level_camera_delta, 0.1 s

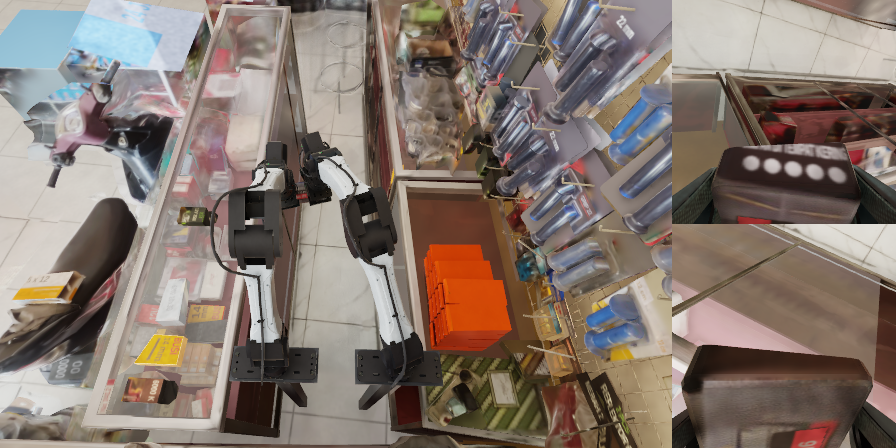R -60 925 661, -22 93 29, 29 35 -89, 69. L -131 925 648, 7 91 41, -23 -39 89, 63. Camera 1119, 1 86 51, 100 -2 0

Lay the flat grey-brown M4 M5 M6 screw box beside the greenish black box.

R500500500500500500482 L500500500500500500477
